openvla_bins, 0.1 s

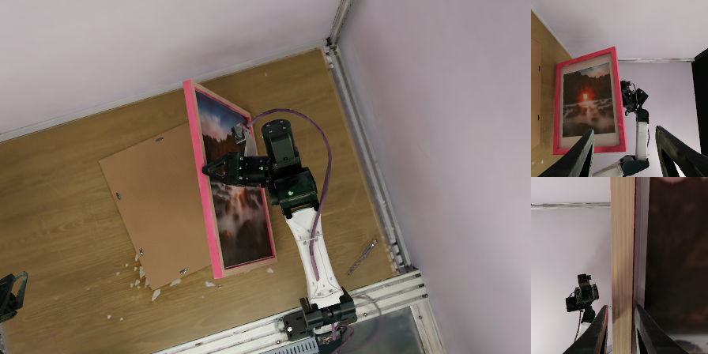R -117 -14 906, -94 0 35, 35 9 93, 13. L -525 216 896, 60 -79 7, -2 -9 -100, 38. Camera 1233, 0 -8 -100

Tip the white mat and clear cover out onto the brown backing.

107 140 115 131 117 127 0 128 128 128 128 128 128 108
